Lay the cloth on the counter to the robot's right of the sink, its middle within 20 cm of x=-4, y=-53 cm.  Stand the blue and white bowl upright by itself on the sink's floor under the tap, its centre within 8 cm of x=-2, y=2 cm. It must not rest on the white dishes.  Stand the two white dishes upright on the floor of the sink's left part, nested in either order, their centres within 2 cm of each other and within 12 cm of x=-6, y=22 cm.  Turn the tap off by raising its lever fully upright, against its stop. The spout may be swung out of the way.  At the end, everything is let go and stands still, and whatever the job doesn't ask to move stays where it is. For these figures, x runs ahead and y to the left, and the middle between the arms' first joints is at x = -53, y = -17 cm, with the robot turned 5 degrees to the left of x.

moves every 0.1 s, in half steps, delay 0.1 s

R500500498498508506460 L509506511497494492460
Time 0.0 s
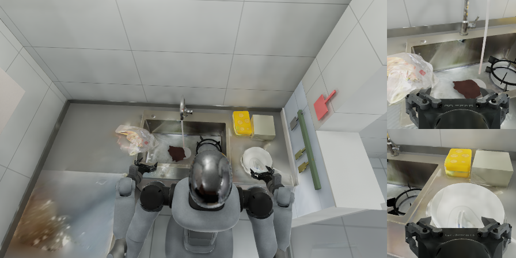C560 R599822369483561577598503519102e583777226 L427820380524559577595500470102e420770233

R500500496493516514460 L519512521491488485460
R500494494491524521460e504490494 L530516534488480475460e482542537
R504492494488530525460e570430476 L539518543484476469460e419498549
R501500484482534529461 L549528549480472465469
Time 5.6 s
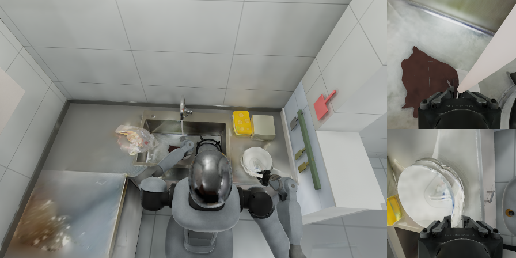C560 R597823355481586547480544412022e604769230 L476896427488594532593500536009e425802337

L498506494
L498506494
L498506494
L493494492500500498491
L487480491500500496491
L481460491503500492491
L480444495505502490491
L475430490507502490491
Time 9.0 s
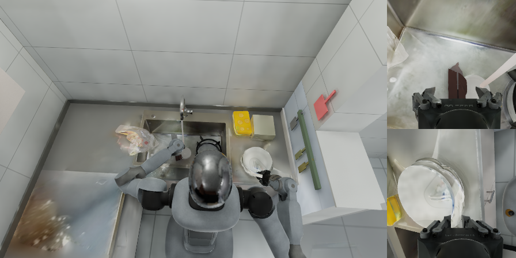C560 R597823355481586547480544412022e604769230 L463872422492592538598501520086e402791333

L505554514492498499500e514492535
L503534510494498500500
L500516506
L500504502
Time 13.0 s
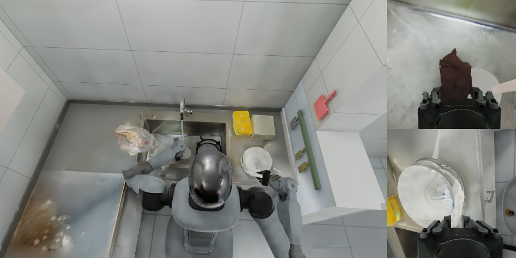C560 R597823355481586547480544412022e604769230 L465896425493595532598500521056e409792341

L500500500500500500460
L500500500500500500467
L500500500500500500475
L500500500500500500476
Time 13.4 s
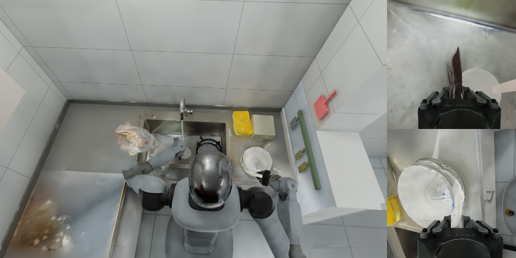C560 R597823355481586547480544412022e604769230 L465896425493595532598500521025e409791341

L500500500500500500476
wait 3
L498488498
L498474496
L496456494
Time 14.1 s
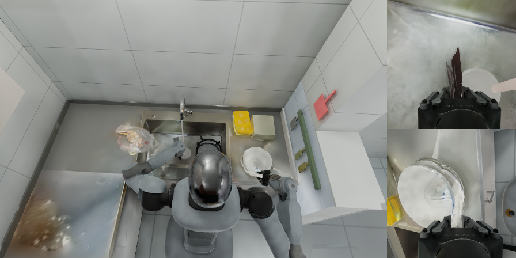C560 R597823355481586547480544412022e604769230 L465895424493595532598500521024e408791341

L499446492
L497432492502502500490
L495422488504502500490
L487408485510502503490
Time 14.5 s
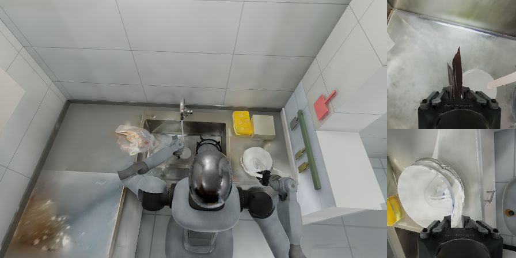C560 R597823355481586547480544412022e604769230 L463883423492594532598501521024e403787339

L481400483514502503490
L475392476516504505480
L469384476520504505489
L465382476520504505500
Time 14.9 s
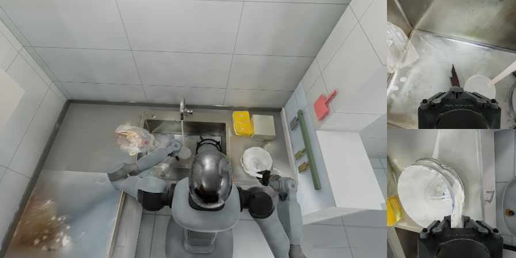C560 R597823355481586547480544412022e604769230 L456862419489590542598502521000e392779334

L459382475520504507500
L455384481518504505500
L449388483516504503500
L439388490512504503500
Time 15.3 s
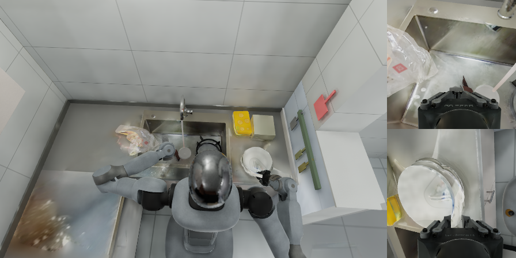C560 R597823355481586547480544412022e604769230 L446838415486583553598504519000e380765326

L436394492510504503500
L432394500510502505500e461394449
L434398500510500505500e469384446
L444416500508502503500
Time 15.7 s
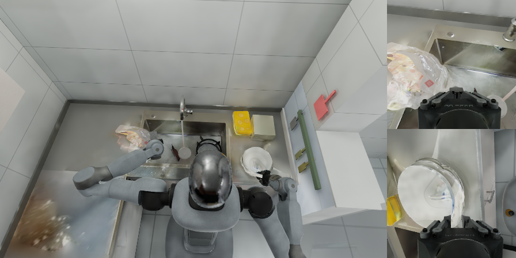C560 R597823355481586547480544412022e604769230 L431816414485579559598505518000e370743316

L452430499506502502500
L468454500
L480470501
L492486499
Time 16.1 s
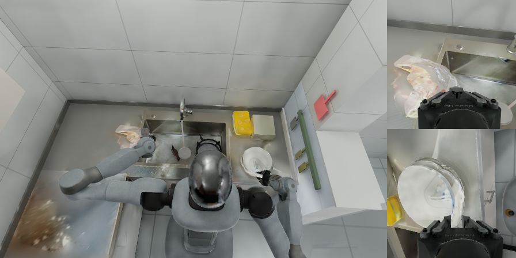C560 R597823355481586547480544412022e604769230 L423804414484577562598506518000e368725308

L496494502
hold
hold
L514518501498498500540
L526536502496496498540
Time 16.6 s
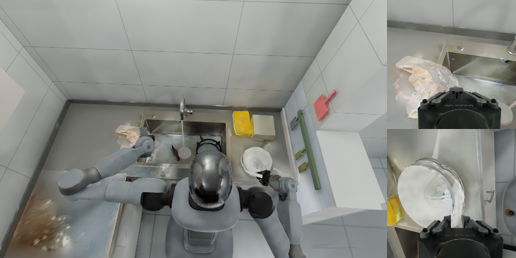C560 R597823355481586547480544412022e604769230 L422803414484577562598506518004e368725308

L542560503490496495540
L546574503488492495532
L562592504486492493519
L568602504484490493509
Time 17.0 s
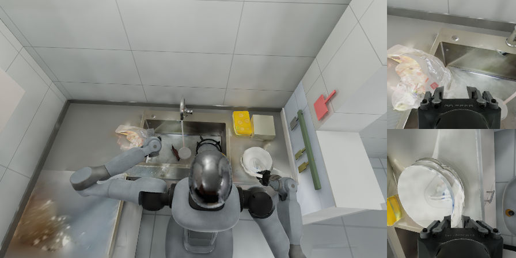C560 R597823355481586547480544412022e604769230 L432816414484581556598504522054e371744318

L566608506482490493500
L561606510482490493500
L551610513484488493500
L545614515486490495500
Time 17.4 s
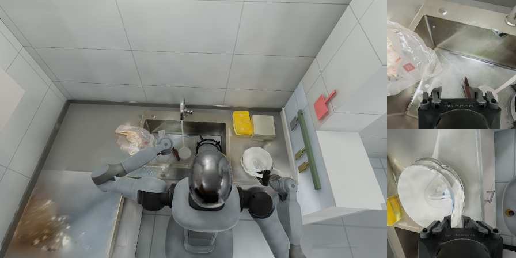C560 R597823355481586547480544412022e604769230 L446837416486588545596501528059e382768329

L537618516486490495500
L533620518486490495500
L525618520486492497500
L523616517488492497500
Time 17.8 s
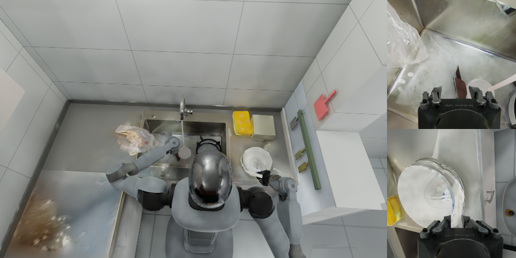C560 R597823355481586547480544412022e604769230 L456861419487592536594500533059e394781335

L517596517490492497500
L513582513490494497500
L505554510494496500500
L502536504
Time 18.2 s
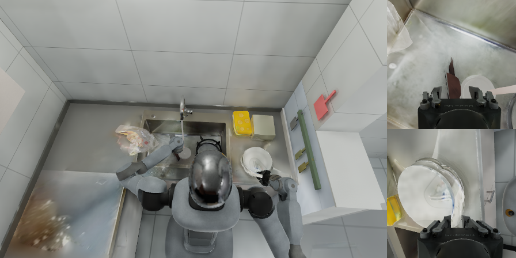C560 R597823355481586547480544412022e604769230 L460877422489595530593499536059e403788339

L502516504
L502506502
hold
hold
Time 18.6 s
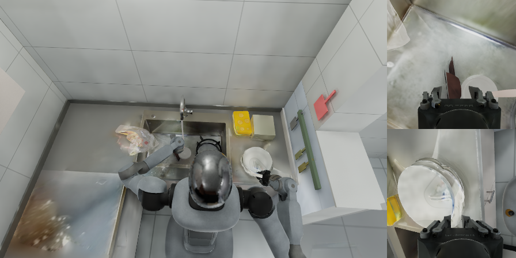C560 R597823355481586547480544412022e604769230 L460882423488595529593500537059e405789339

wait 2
L498514498500492500509
L498526498500486500509
L496536496498486500506
L494540498498488500500
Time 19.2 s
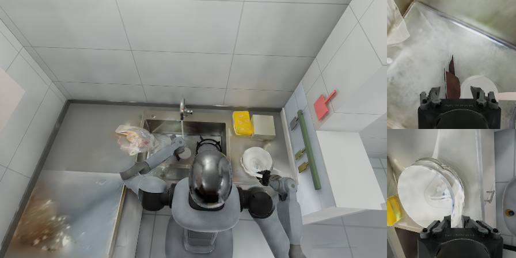C560 R597823355481586547480544412022e604769230 L461884423487595529591500542066e407791340

L494538498500492500500
L494534496
L496532496
L498530496
